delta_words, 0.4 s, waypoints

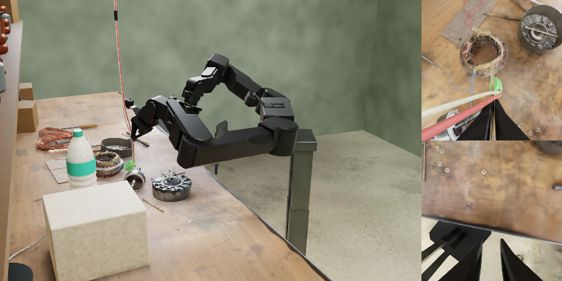R -113 622 1902, -29 93 -21, -59 -1 81, 21. L -284 590 1664, -56 78 28, 46 1 89, 5. Base. Camera 756, 0 34 94, 100 0 0

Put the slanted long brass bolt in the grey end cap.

R left 13 down 24 near 85 cw 2 open 1 L left 22 down 2 near 49 tipnear 1 close 5 B500500496
